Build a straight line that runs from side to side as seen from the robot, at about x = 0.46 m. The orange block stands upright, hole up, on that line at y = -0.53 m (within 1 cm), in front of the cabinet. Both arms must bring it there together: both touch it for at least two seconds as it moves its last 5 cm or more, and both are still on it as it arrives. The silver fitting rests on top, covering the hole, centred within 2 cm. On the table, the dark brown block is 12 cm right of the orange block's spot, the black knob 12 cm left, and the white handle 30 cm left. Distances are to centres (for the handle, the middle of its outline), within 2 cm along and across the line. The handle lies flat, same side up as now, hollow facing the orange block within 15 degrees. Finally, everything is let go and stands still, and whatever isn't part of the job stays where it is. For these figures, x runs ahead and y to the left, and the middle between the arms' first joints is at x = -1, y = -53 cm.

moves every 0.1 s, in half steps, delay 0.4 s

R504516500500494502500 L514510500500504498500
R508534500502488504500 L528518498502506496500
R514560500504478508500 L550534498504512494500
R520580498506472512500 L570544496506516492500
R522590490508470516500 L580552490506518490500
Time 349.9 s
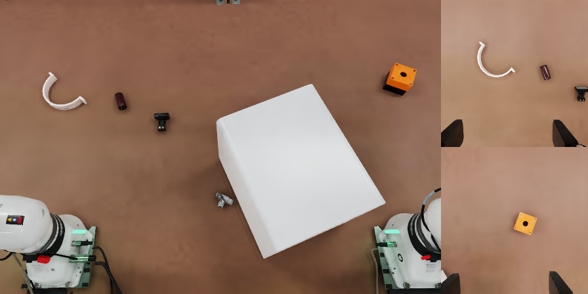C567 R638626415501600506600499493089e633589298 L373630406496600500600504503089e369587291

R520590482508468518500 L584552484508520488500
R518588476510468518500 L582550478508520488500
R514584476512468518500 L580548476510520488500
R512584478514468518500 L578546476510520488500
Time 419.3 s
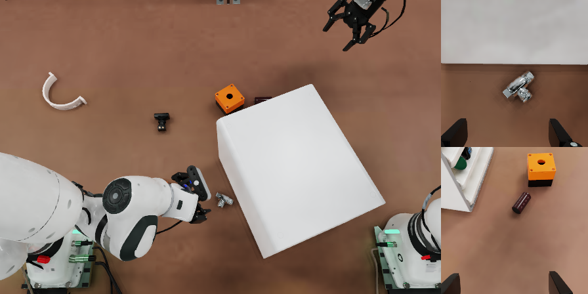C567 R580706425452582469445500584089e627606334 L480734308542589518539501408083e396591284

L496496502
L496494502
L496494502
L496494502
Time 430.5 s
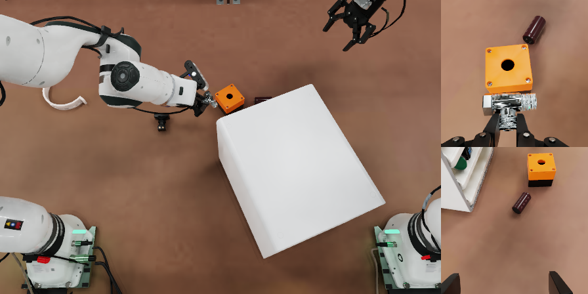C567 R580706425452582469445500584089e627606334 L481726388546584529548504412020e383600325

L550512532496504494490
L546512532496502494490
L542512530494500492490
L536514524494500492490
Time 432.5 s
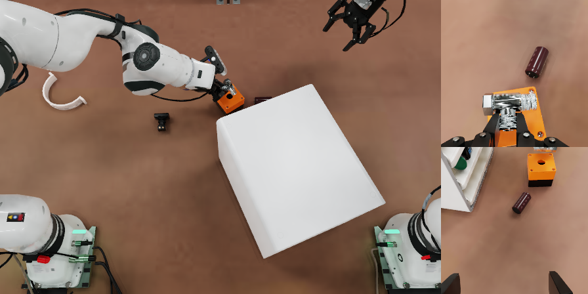C567 R581706425452582469445500584089e627606334 L496729398552582524542500409020e381613341

L494494498
L494496498
L494496498
L494496498
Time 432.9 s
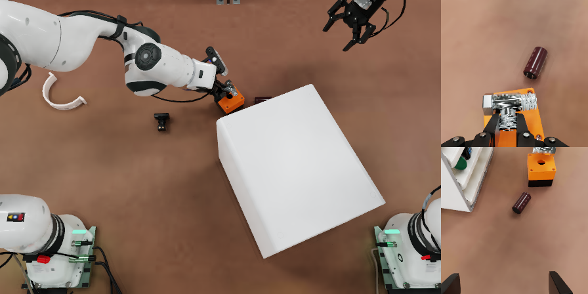C567 R581706425452582469445500584089e627606334 L496729398552582524542499409020e381614342

L494496498
L494496498
L494496498
L494498498
L494500496
L496502494
L496504494
L498502496
hold
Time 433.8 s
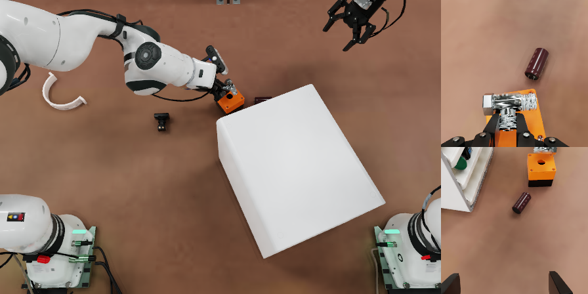C567 R581706425452582469445500584089e627606334 L496729398552582524542500409020e381613341

hold
hold
hold
L500512500
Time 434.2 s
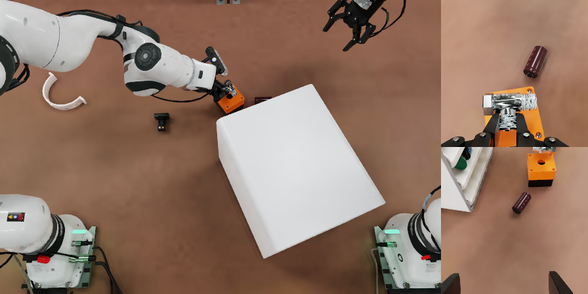C567 R581706425452582469445500584089e627606334 L495729397552582524542500409020e381613341

L500520500
L502520498
L506520498
L510518498
L510518498
L510518500
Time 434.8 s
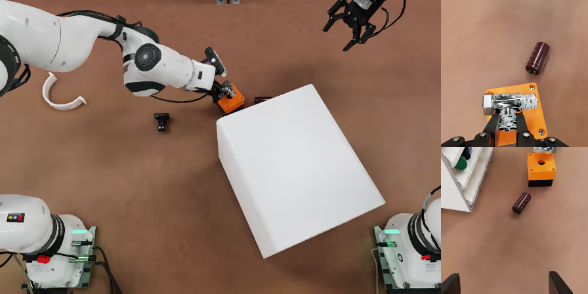C567 R581706425452582469445500584089e627606334 L494732397550583524542501409020e382613341

L512518500
L512514502
L514512502
L516510504
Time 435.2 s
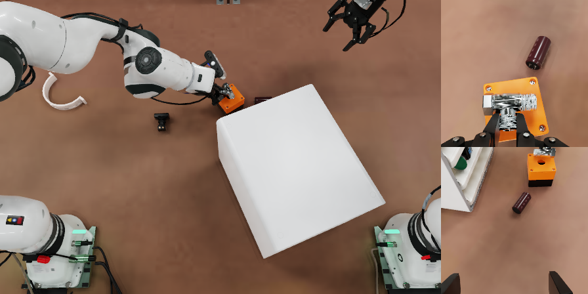C567 R581706425452582469445500583089e627606334 L493734397550583524543500410020e384614341

L516506506
L516504506
L518502506
L516502506
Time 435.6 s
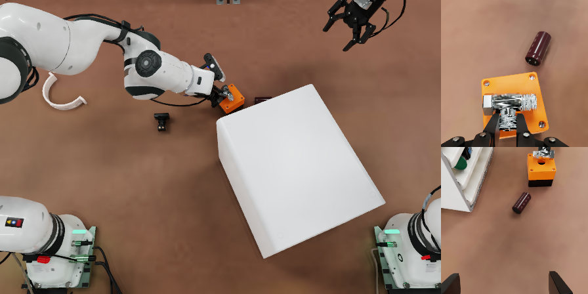C567 R581706425452582469445500583089e627606334 L493736396550583524543500410020e385614341

L516504506
L516504504
L514508502
L512510500
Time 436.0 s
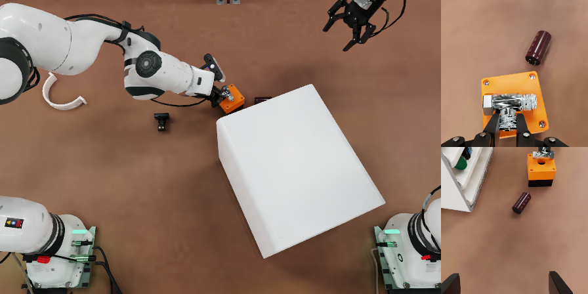C567 R581706425452582469445500583089e627606334 L493736397550583525543501410020e386614341

L508510500498502498527
L506510500498502498527
L502506500498502498527
L500502500500502498518
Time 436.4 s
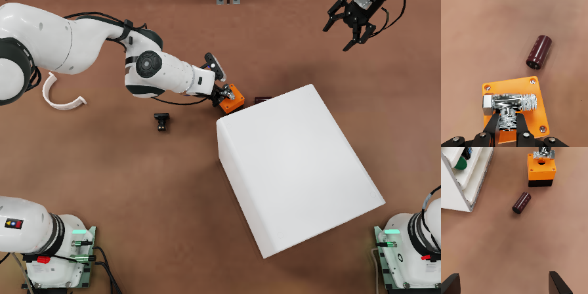C567 R581706425452582469445500583089e627606334 L495735397551582525543501410020e387615341

L498500500500502500505
L496498500
L494498500
L494500498
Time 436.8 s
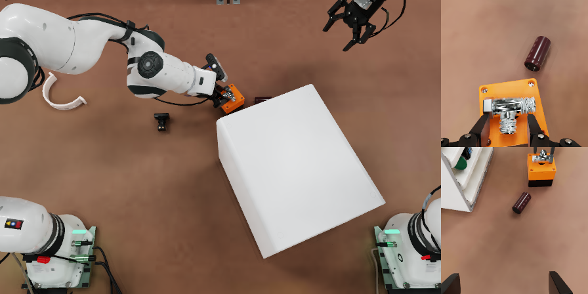C567 R581706425452582469445500583089e627606334 L496736397552582524543500410046e387616342

L494502498
L496504496
L496504494
L496504494
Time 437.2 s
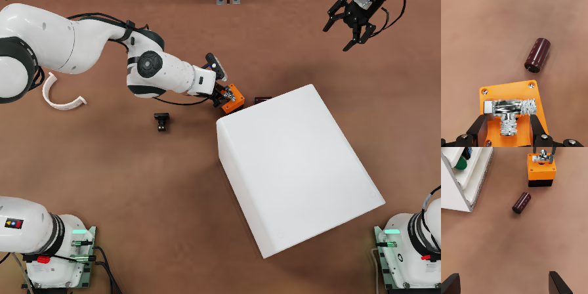C567 R581706425452582469445500583089e627606334 L495736398553581524542500409046e386616343

L496504496
L496502496
L496500496
L496500498
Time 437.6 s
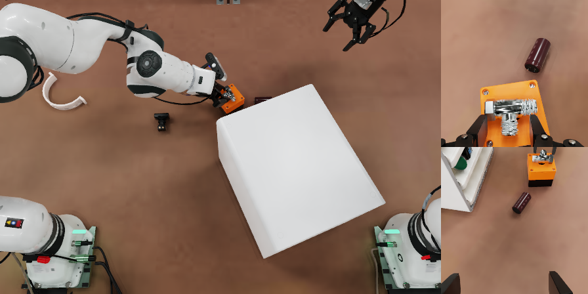C567 R581706425452582469445500583089e627606334 L496736398553582524542500409046e386616343

hold
hold
hold
hold
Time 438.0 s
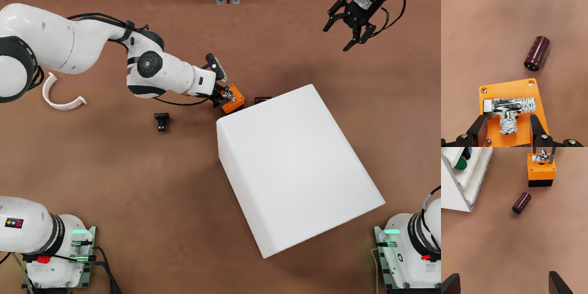C567 R581706425452582469445500583089e627606334 L495737397552582524542500409046e386616343

hold
L490482494
L480468490
L462450484
L442438480
L426444476492486506500
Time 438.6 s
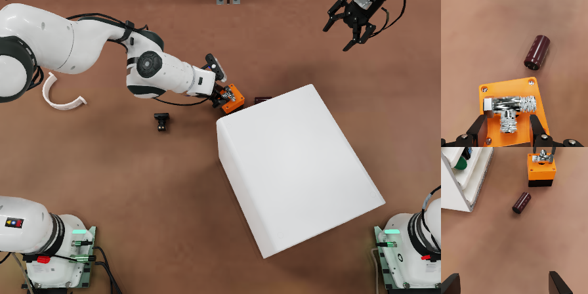C567 R581706425452582469445500583089e627606334 L495736397552582524542500409046e385616343

L418458474484474512500
L416478472476466516500
L418490470472462516500
L420498472472458516500
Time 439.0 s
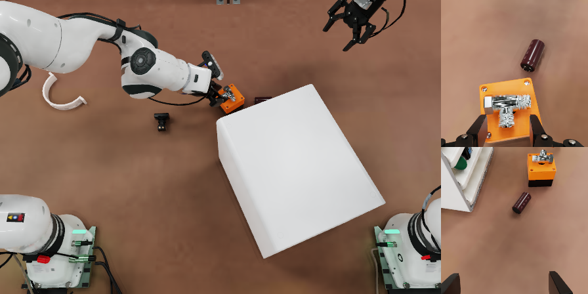C567 R581706425452582469445500583089e627606334 L490729395553582522544496410046e377612340

L420502474474456516500
L420502478474454516505
L422500480476450516505
L422496482478448518506
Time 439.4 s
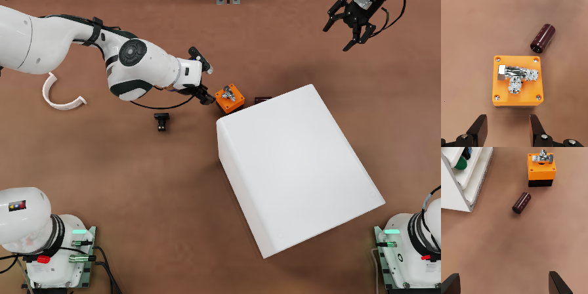C567 R581706425452582469445500583089e627606334 L480728391544588518558488419046e370607336

L422494484480446520500
L420494484482446520500
L422494486484446522500
L420494488486444522500
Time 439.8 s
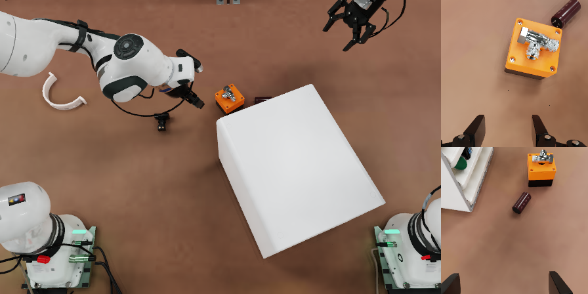C567 R581706425452582469445500583089e627606334 L470730387534593512573482435052e366604332

L422494490488444524500
L424492492490444524500
L430492496494448522500
L444488502498456518500
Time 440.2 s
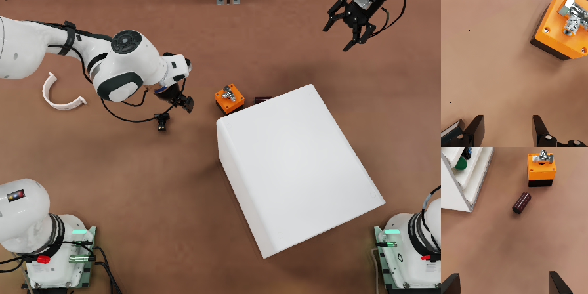C567 R581706425452582469445500583089e627606334 L459732382522597505588482456052e366600327

L452488504500462516505e534474448
L460488506502466514505
L464488508504470514505
L468488512506472512500
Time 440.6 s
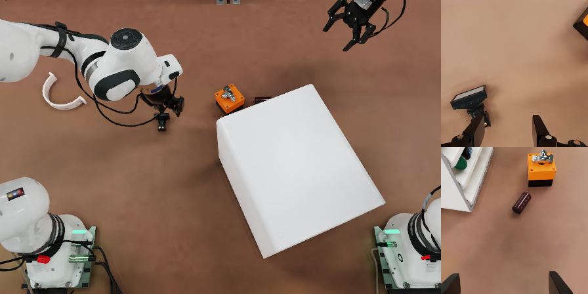C567 R581706425452582469445500583089e627606334 L449733379511599500597489477052e367597322

L474486514506476512500
L482486516506480508500
L484486516506480508500
L482486516506480508500
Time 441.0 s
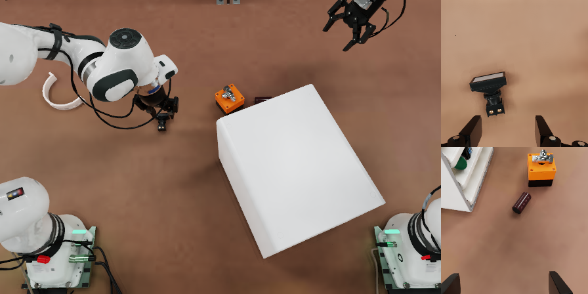C567 R581706425452582469445500583089e627606334 L444734377506600498599494489057e369595318

L480486516506480510500
L486486518508482508500
L490484520508486506500
L496484520508488506500
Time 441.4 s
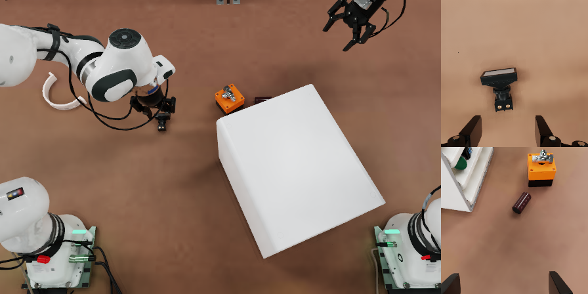C567 R581706425452582469445500583089e627606334 L441734376503600496600497495057e370595317

L496484520508490506500
L498484520510490504500
L500484522510490504500
L502484522510492504500
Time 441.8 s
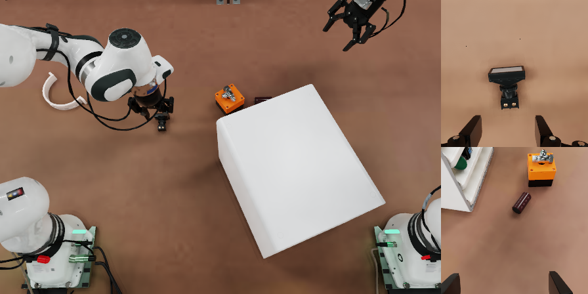C567 R581706425452582469445500583089e627606334 L440734376502600496600498498057e370594316

L504486518508496502500
L506490514
L504496508
L502500504
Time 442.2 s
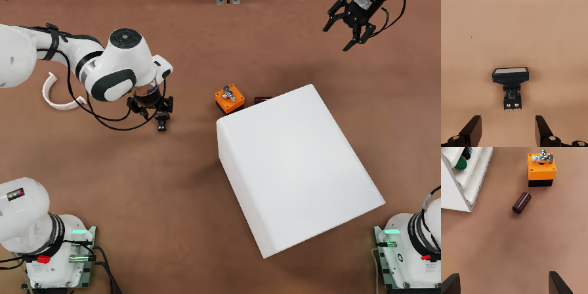C567 R581706425452582469445500583089e627606334 L439733377500600498600500501057e371594315

L502504500
L504506498
L504506498
L504504496
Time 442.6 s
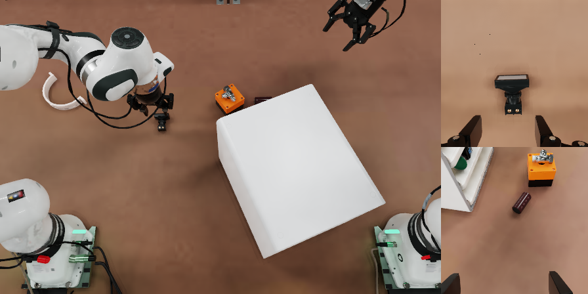C567 R581706425452582469445500583089e627606334 L439731378499600501600501502057e373593313

L504504496
L504504496
L504504496
L504504496
L504504498
L504504498
L504502500
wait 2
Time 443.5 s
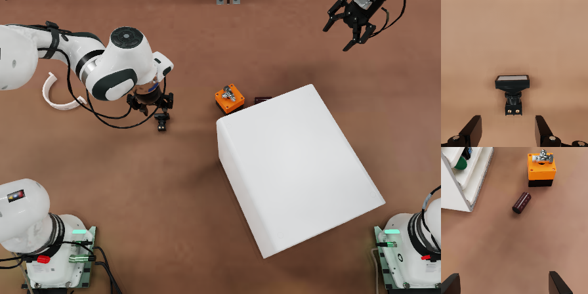C567 R581706425452582469445500583089e627606334 L439732378499600501600501502057e373593313

hold
hold
hold
hold
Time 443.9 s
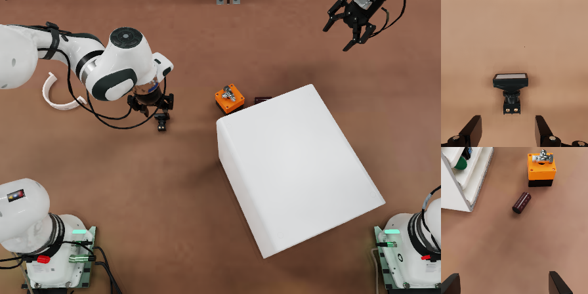C567 R581706425452582469445500583089e627606334 L440732378500600500600500502057e372593314

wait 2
L498518500500498502500
L498536502500496502500
L498560502
L504576500
L510564496498494498500
L514562496498494496500
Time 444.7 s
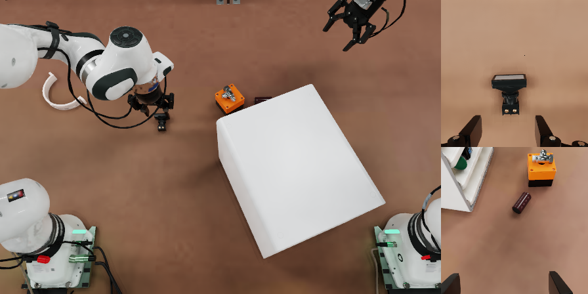C567 R581706425452582469445500583089e627606334 L439733379500600500600500501057e372594316

L512554500
L508542504
L508538504
L508534504
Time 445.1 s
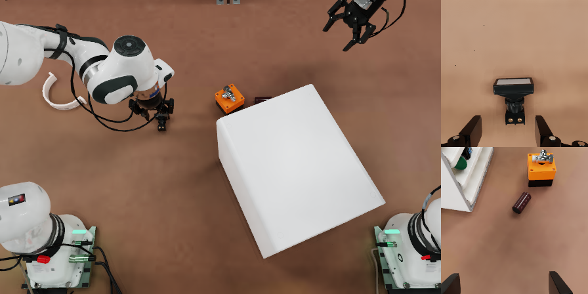C567 R581706425452582469445500583089e627606334 L439743378500600499600500502057e371598323

L508530506
L508524504
L506522504
L506522504
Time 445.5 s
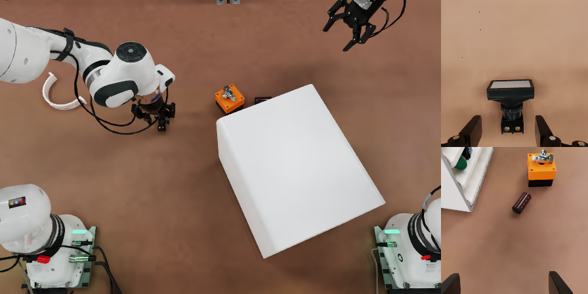C567 R581706425452582469445500583089e627606334 L439748378500600498600500502057e370601328

L506524504
L506522504
L506522502
L506516504
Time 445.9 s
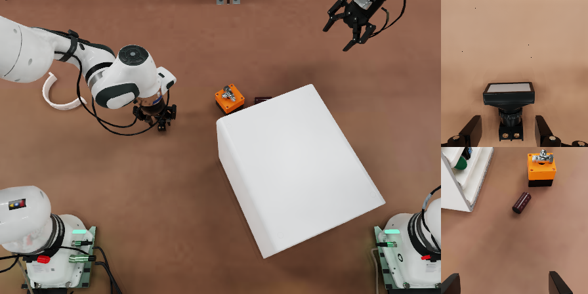C567 R581706425452582469445500583089e627606334 L439750378500600498600500502057e371603330

L506512504
L506508504
L506506504
L506504504
